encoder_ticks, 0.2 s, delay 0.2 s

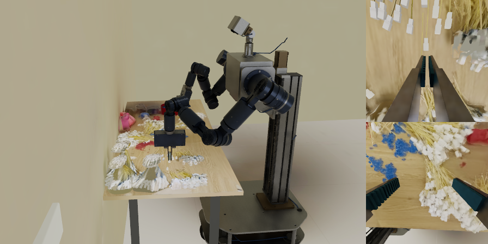R joints 121 -67 61 132 35 -127 -131, 315 -430 128, 31 1 -95, 0 -100 -1, 92. L joints -124 -106 144 -78 -24 102 30, 422 99 40, 0 -15 -99, -100 2 0, 5. Camera 522 1777 855, -10 -93 -34, -99 10 0
3427,1291,2741,3554,2444,599,557,92,642,842,3682,1165,1778,3204,2390,5

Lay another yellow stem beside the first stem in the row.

3427,1291,2741,3554,2444,599,557,92,654,847,3687,1165,1783,3193,2391,1
